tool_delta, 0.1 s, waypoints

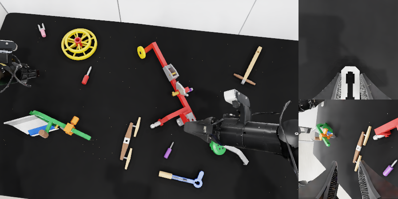R 103 636 176, -80 53 27, 58 81 12, 24. L -385 766 392, 2 86 50, 100 0 -4, 21. Camera 800, 0 93 36, 100 0 0

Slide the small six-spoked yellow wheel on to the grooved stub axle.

R501501500499501501499 L493499499500498500479
